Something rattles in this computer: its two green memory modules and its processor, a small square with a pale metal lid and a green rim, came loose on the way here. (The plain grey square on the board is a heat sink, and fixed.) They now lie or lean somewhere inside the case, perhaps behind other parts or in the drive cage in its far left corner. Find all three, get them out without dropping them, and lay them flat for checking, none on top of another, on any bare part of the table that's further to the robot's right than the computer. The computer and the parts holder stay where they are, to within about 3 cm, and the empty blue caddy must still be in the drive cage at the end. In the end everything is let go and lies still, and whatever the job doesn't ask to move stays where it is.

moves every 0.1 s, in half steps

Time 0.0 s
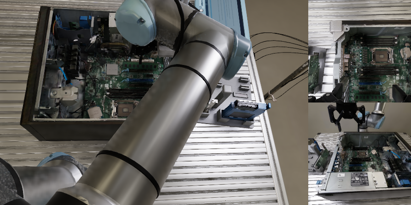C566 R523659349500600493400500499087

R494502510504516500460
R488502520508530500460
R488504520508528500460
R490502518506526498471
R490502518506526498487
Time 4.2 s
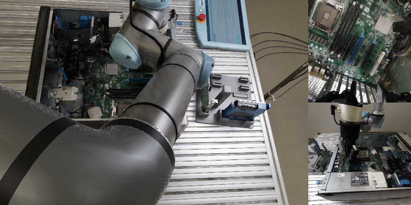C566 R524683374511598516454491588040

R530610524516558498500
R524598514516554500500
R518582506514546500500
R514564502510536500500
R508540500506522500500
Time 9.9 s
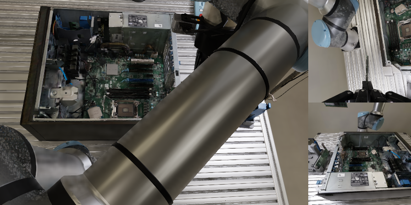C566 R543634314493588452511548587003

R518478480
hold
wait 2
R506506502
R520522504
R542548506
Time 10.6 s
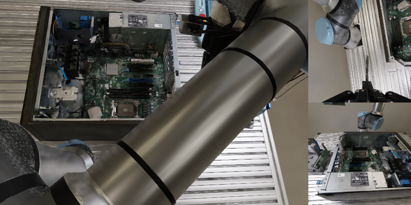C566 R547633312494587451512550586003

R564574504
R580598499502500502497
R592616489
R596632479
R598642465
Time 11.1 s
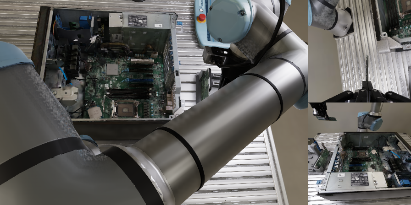C566 R564654310493587452512549586003

R592650453
R584652439
R570650428
R555642420
R539630416
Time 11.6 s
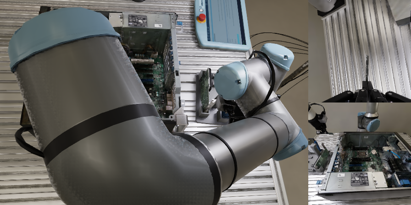C566 R582688297493587452512549586003

R525616416
R513602420
R504586430498500500497
R498568442
R496548456
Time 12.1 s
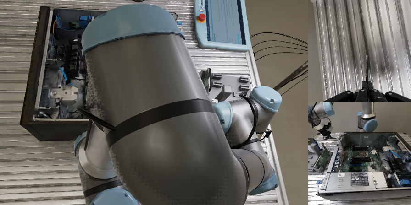C566 R585711279493587451512550586003

R496530472
R498514486
R500504496
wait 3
R500506500
R500508500
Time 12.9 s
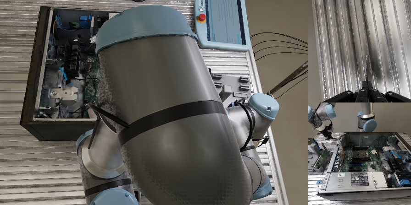C566 R585713276493587451512550586003

R500506502498500500540
R500502502498500500540
R500498506500500500540
R502496510500500500527
R502492516500500500514
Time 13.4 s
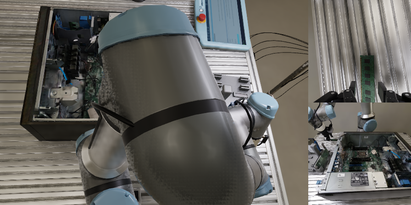C566 R585714277493586450512550586044

R502488520
R494480516
R486470512
R470448514
R460434518
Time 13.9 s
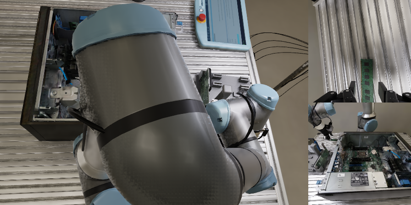C566 R581707281493586450512551586044

R444416524502500500470
R438408526502500500470
R428402528502498500471
R426402530502498500488
R420408529506492504500
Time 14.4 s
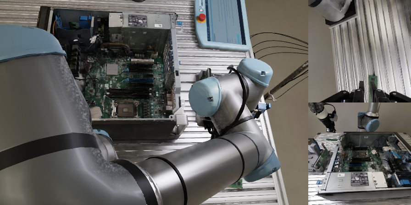C566 R566686286493587451510549586014

R416412531510488508500
R410420529514486512500
R406422531514486512500
R404426529514486512500
R404426529514484512500
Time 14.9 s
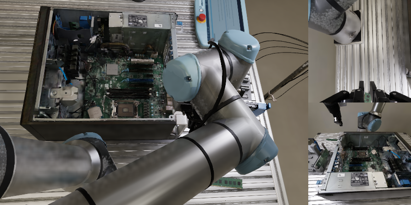C566 R545668293490591459497541591014

R404428529514486512500
R402428529514486512500
R400428529514486512500
R400428529514484512500
R400430529514484512500
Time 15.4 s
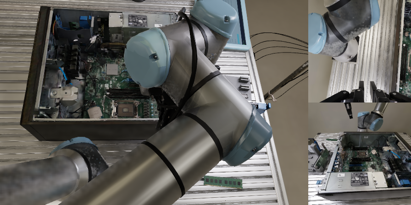C566 R523652299485593467482530594014

R400432529514486512500
R400432529514486512500
R398430529514486512500
R398430529514486512500
R398430527514486512500
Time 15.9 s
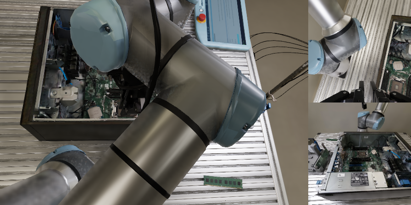C566 R500637306479595476469517594014

R398432527514486510500
R398432527514484510500
R434456518508490508500
R472482508502496504500
hold
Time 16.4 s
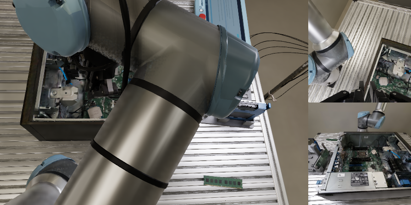C566 R485627310475595480462509592014

hold
hold
hold
R502506506
R506526520
R510554540
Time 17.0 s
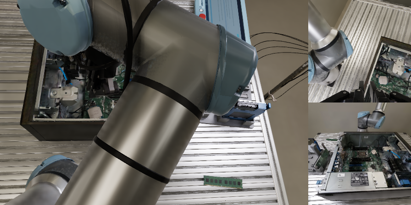C566 R486629312476595480462509592014

R510586558
R508610568
R502634570
R494650566
R484662556
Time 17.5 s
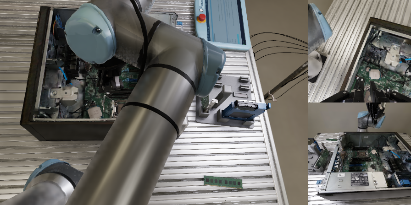C566 R487657327476595480462509592014

R474666542
R466666526
R460658510
R458642496
R460622486
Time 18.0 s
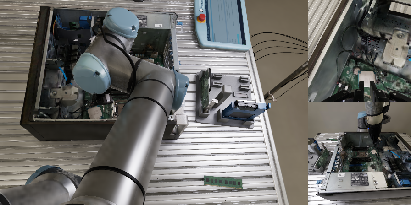C566 R479692331476595480462509592014

R464598480
R472574480
R482544486
R492520492
R496504498
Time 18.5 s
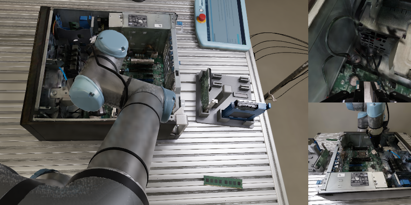C566 R474705328476595480462509592014

hold
hold
hold
hold
R500502500500500500540
R500504500500500500540
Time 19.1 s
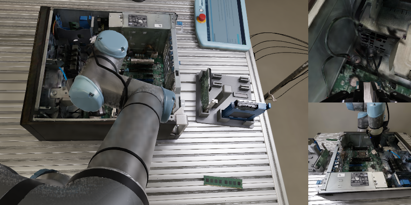C566 R474705328476595480462509592022

R498504500500500500540
R498504498500500500529
R498504498500500500516
R498506498
R498506500
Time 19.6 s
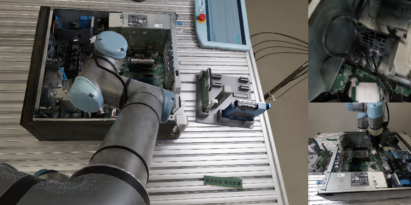C566 R474706328476595480462509592058

R498506500
R498504500
R498504500
R498506498
R498506498
